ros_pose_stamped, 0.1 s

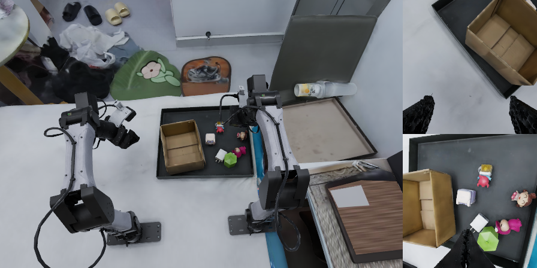R 340 -172 206, 31 35 -88, 3 -93 -36, 2. L 318 211 211, 29 -41 -86, -67 -73 12, 78. Camera -111 -38 959, 48 -2 -88, -8 -100 -2
right_pose: {position: {x: 0.3400, y: -0.1719, z: 0.2060}, orientation: {x: -0.970, y: 0.015, z: -0.156, w: 0.185}}
right_gripper: {position: 0.0021}
left_pose: {position: {x: 0.3177, y: 0.2114, z: 0.2108}, orientation: {x: 0.905, y: -0.335, z: 0.217, w: 0.147}}
left_gripper: {position: 0.0785}

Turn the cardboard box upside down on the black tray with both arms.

right_pose: {position: {x: 0.3510, y: -0.1340, z: 0.1815}, orientation: {x: -0.961, y: 0.036, z: -0.122, w: 0.245}}
right_gripper: {position: 0.0017}
left_pose: {position: {x: 0.3215, y: 0.1819, z: 0.1909}, orientation: {x: 0.837, y: -0.443, z: 0.246, w: 0.207}}
left_gripper: {position: 0.0779}
